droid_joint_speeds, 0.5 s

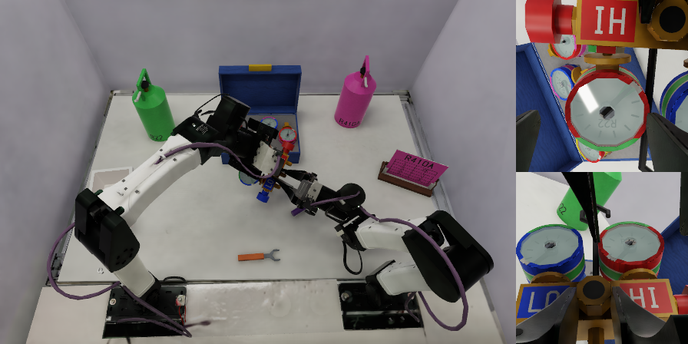R joints 32 78 17 72 -31 -31, 272 -48 199, 44 89 16, 69 -44 58, 22. L joints -41 95 92 -46 20 82, 333 2 233, 25 -66 -71, -69 39 -61, 71. Camera -173 20 939, 52 -1 -85, -2 -100 0

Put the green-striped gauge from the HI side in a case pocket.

[-0.02, 0.01, 0.00, 0.01, -0.02, 0.01, 1.00, 0.00, -0.01, -0.01, 0.01, 0.00, -0.01, 0.68]
